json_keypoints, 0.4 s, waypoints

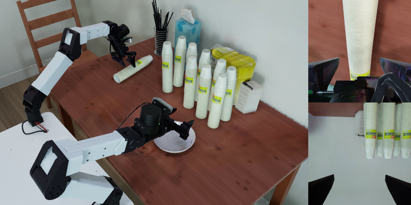R 340 -287 259, 97 8 -21, -8 100 0, 80. L 554 358 55, 30 -25 -92, -18 93 -32, 79. Camera -237 -854 988, 48 60 -64, 78 -62 0
{"right": {"points": [223.5, -296.2, 284.7, 344.5, -336.6, 259.4, 336.4, -236.7, 259.4]}, "left": {"points": [518.4, 388.5, 165.6, 544.8, 403.9, 39.5, 562.9, 312.2, 70.6]}}

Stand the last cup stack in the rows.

{"right": {"points": [223.6, -296.2, 284.6, 344.6, -336.5, 259.3, 336.4, -236.5, 259.4]}, "left": {"points": [524.6, 380.8, 139.2, 551.0, 396.8, 13.0, 569.3, 303.8, 44.5]}}
